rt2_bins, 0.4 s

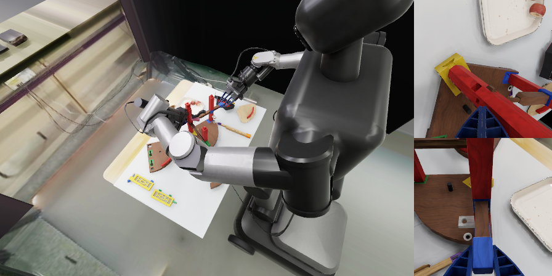R 360 -212 109, 38 76 -52, 89 -45 0, 18. L 459 -3 139, -7 -56 -82, -6 -82 57, 0. Camera 104 436 910, 24 -45 -86, -88 -47 0

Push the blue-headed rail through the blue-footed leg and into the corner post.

0 130 131 128 128 128 128 255 128 128 128 128 128 128 255
